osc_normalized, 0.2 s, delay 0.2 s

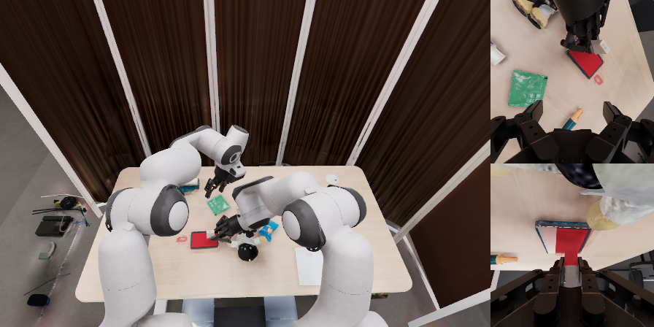R 427 112 64, -13 81 -57, -99 -16 0, 17. L 568 110 184, -29 34 -89, -68 59 44, 85. Camera -105 19 1128, 67 -4 -74, -2 -100 3

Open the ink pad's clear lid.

[0.001, -0.001, -0.002, 0.000, 0.000, 0.000, 1.00, -0.001, 0.002, 0.002, 0.003, 0.000, -0.008, -1.00]
